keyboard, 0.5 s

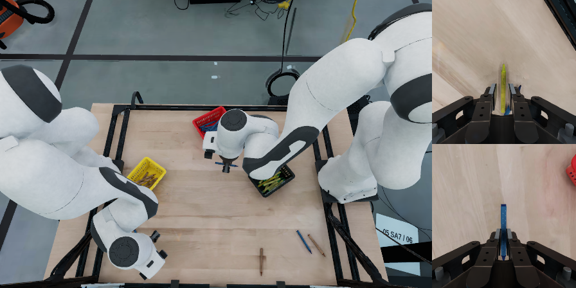R 36 911 358, -2 100 1, 16 -1 99, 7. L -253 977 63, -9 99 10, -68 1 -73, 18. Camera 1016, -1 90 44, 100 1 0

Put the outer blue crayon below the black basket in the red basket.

R> a19 w67 q6 x7 L> a1 f8
